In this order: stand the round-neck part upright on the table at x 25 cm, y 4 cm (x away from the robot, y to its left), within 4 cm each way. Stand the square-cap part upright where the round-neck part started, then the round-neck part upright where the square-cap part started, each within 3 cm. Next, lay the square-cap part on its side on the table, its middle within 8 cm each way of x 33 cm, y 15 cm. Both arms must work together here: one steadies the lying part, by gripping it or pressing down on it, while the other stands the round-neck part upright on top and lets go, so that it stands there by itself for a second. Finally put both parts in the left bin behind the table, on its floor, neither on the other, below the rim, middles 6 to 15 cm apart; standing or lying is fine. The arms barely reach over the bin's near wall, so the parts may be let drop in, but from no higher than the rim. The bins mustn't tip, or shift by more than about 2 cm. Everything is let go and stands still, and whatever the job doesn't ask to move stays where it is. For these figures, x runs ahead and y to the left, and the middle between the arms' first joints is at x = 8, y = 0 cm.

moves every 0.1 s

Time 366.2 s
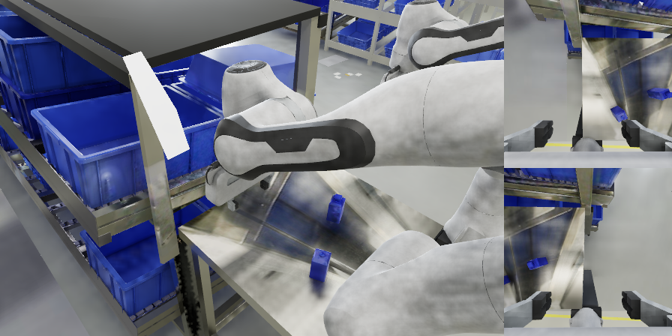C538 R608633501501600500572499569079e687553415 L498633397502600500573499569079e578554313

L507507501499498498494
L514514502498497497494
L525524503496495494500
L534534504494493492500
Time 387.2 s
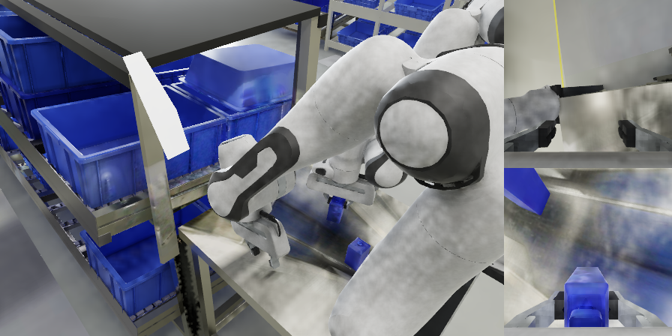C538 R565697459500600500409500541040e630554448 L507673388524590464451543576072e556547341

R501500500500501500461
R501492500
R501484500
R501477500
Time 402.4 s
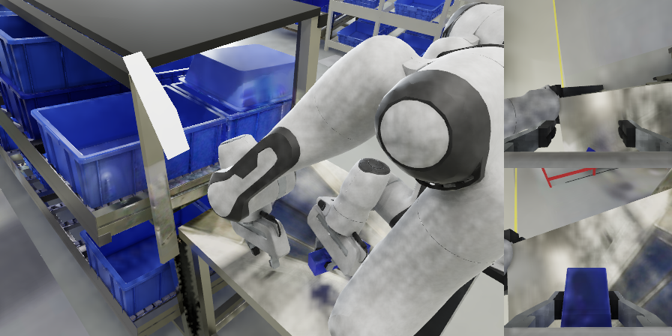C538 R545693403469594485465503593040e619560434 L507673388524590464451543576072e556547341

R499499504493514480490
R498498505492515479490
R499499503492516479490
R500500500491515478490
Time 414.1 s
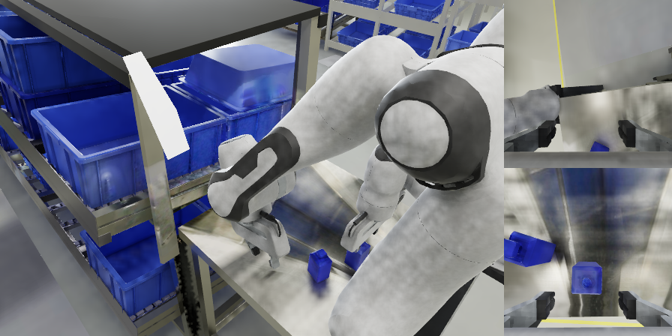C538 R573687414499600503572499570072e645549434 L507673388524590464451543576072e556547341

R496534502497502499500
R496532500496502498500
R494528499497502498500
R494520498
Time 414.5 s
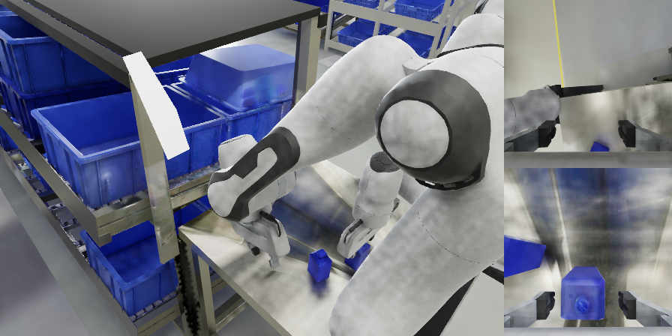C538 R572695415500600501573499568072e634552439 L507673388524590464451543576072e556547341

R496514496
R497508495
R498505495
R498503496
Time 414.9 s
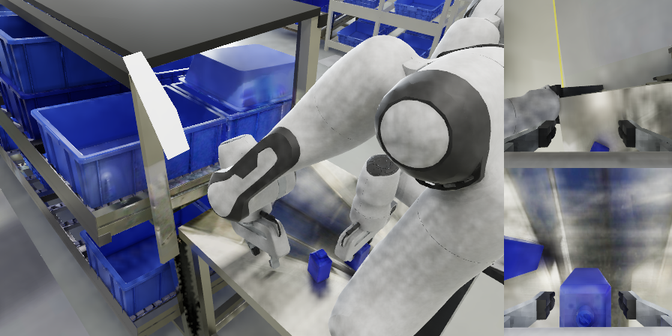C538 R572697415501600501573499568072e631553440 L507673388524590464451543576072e556547341

R499503497
R499503498499500500460
R499503499499500500460
R500502500499500500460
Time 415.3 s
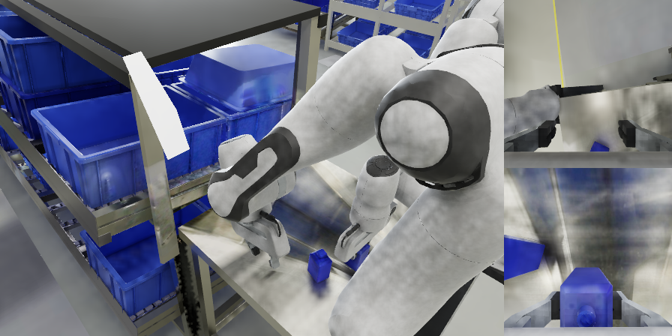C538 R572697414500600500573500568046e630553440 L507673388524590464451543576072e556547341

R500502500499500500460
R500502500500500500460
R500502500500500500460
R501494500
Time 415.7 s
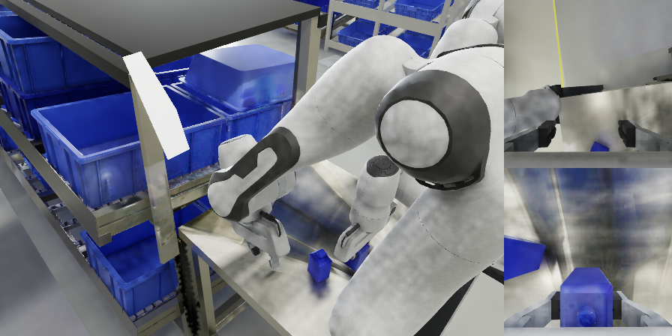C538 R571697414500600500573500568046e630553440 L507673388524590464451543576072e556547341

R501486500
R501479500
R501472502
R502475505
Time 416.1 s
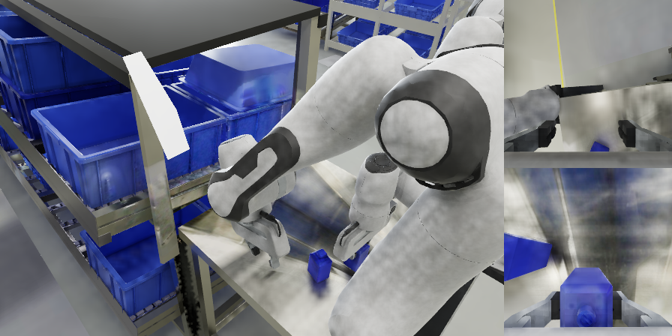C538 R570694412500600498574502567046e632552440 L507673388524590464451543576072e556547341

R505480507503498499490
R507487508503499499490
R508491508
R508493508
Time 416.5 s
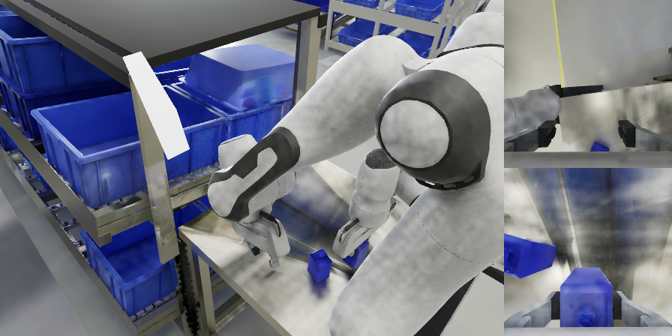C538 R570692413499600498574502567046e635551438 L507673388524590464451543576072e556547341

R509493508
R508493506
R506494505
R503496503
